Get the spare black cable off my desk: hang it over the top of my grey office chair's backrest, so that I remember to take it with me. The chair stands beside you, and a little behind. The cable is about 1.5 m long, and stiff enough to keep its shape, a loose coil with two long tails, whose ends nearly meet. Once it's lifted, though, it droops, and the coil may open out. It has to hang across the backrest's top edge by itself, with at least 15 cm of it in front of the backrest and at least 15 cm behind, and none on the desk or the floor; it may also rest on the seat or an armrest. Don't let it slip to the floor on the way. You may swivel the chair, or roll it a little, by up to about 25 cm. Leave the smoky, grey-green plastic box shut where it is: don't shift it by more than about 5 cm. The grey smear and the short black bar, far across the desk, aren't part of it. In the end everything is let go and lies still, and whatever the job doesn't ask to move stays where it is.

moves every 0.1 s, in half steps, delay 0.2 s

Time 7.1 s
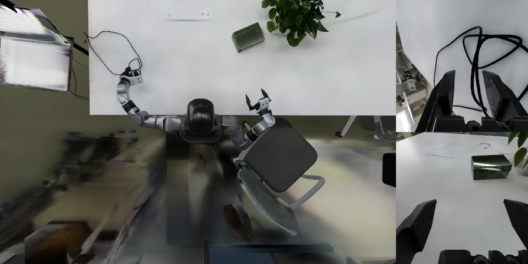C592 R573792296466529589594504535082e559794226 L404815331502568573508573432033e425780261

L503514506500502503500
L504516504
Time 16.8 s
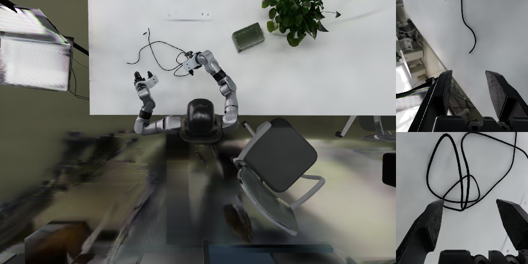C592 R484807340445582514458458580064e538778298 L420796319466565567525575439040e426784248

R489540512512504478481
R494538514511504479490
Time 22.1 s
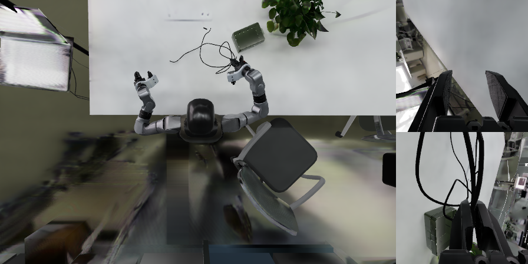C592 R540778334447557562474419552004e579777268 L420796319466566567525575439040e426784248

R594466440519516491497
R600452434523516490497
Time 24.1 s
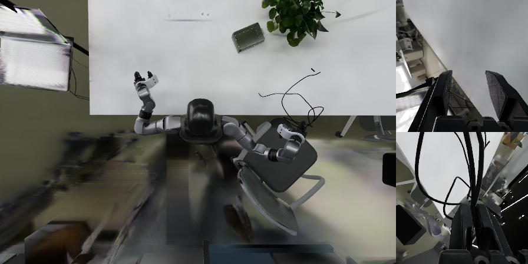C592 R624749247561553559500426567004e571757216 L420796319466566567525575439040e426784248

R507500343481550490497
R496502343478548493497e446464467
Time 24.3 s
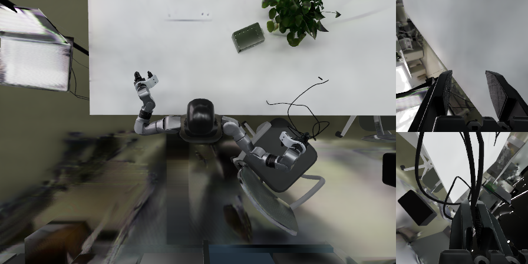C592 R626748238569553550505427569004e568755214 L420796319466566567525575439040e426784248

R479506344477548499497e440464466
R466512348477548502497
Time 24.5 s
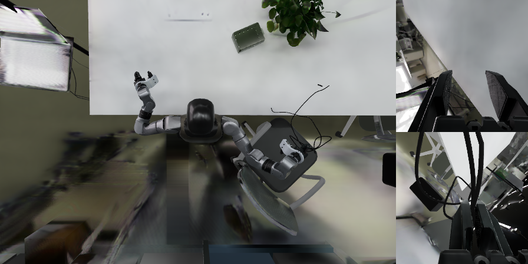C592 R626748221579551534515430570004e563753211 L420796319466566567525575439040e426784248

R456514362479544503497
R446510363477544504497
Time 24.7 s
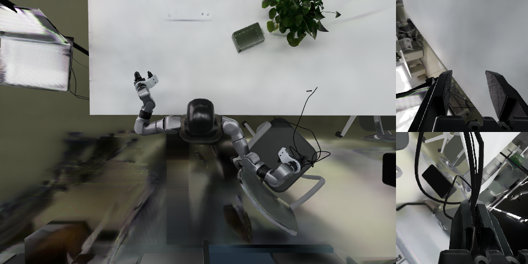C592 R624750207582553520526434570004e558751208 L420796319466566567525575439040e426784248

R436508372478542506497
R430508380478540506497e436474485
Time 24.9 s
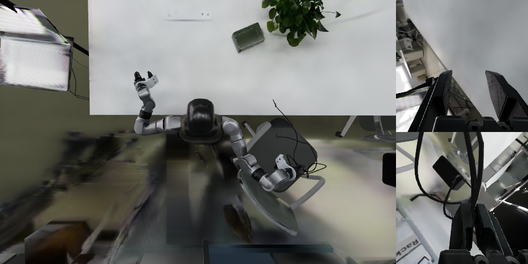C592 R619752196584554507535437569004e555751206 L420796319466566567525575439040e426784248

R430504396480534507497e437474490
R434506406480532510497
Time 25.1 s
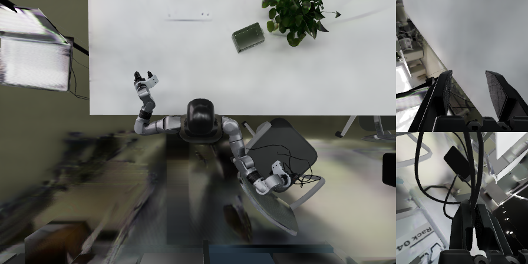C592 R614753185584555496543439567004e549750205 L420796319466566567525575439040e426784248

R446506428484524509497
R440502430485524508497
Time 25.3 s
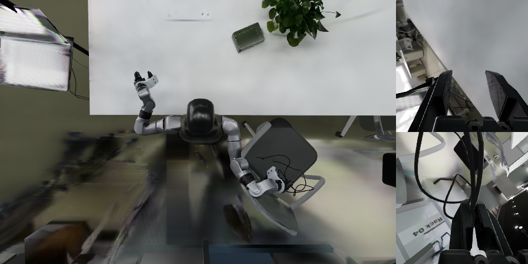C592 R609755178582556486550443565004e545749204 L420796319466566567525575439040e426784248

R459494454487516506497
R474488475488510505497
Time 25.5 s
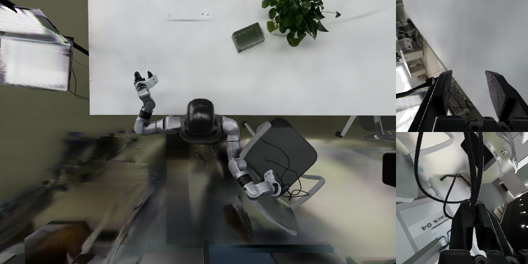C592 R604756172580557480555445563004e543748204 L420796319466566567525575439040e426784248

R486484488490506504497
R488482489491506502497
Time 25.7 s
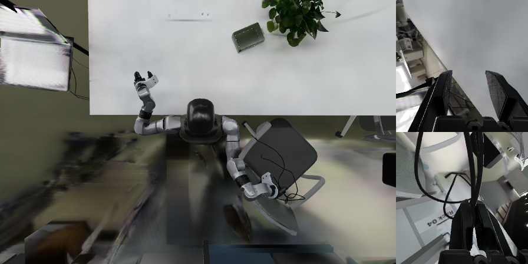C592 R603757170579558478557446562004e542748204 L420796319466566567525575439040e426784248

R489482491493504501497
R490480492493504498497
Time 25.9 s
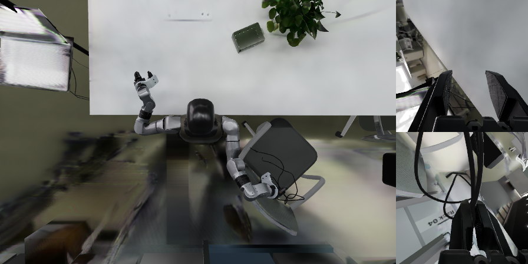C592 R602757170578559477558447562004e542748204 L420796319466566567525575439040e426784248

R493486495494502500497
R495492497
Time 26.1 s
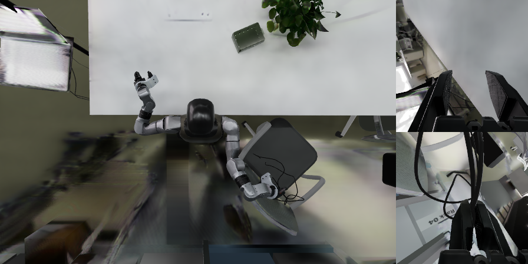C592 R602756169578558476558448562004e542748204 L420796319466566567525575439040e426784248

R497494500
hold
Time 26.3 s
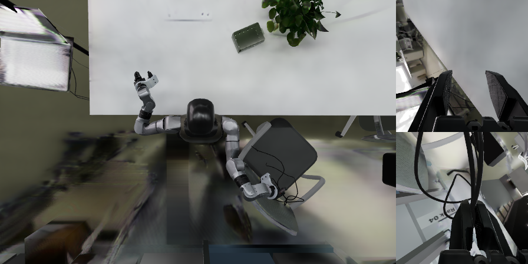C592 R601755169577558474559449562004e541747204 L420796319466566567525575439040e426784248

hold
hold
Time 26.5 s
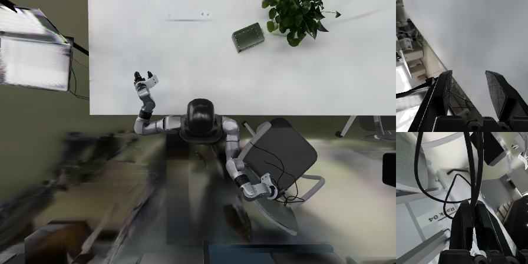C592 R601755169578558474559449563004e541747204 L420796319466566567525575439040e426784248

hold
hold
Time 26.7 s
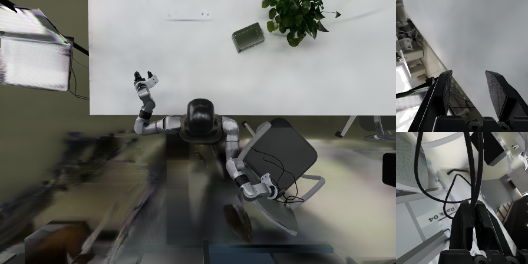C592 R601755169577558474559449563004e541747204 L420796319466566567525575439040e426784248

hold
hold
